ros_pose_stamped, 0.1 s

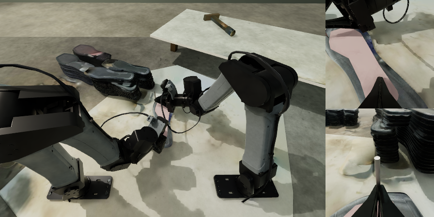R 359 24 50, 30 90 -31, 95 -32 -1, 4. L 205 1 24, 71 -51 -47, -58 -82 2, 0. Camera -85 4 548, 62 -1 -79, -1 -100 0
right_pose: {position: {x: 0.3592, y: 0.0245, z: 0.0498}, orientation: {x: -0.659, y: -0.472, z: -0.474, w: 0.344}}
right_gripper: {position: 0.0042}
left_pose: {position: {x: 0.2051, y: 0.0005, z: 0.0239}, orientation: {x: 0.819, y: -0.256, z: 0.487, w: 0.162}}
left_gripper: {position: 0.0000}

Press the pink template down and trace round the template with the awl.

right_pose: {position: {x: 0.3784, y: 0.0062, z: 0.0261}, orientation: {x: -0.705, y: -0.439, z: -0.463, w: 0.308}}
right_gripper: {position: 0.0000}
left_pose: {position: {x: 0.1902, y: 0.0123, z: 0.0007}, orientation: {x: 0.832, y: -0.279, z: 0.455, w: 0.152}}
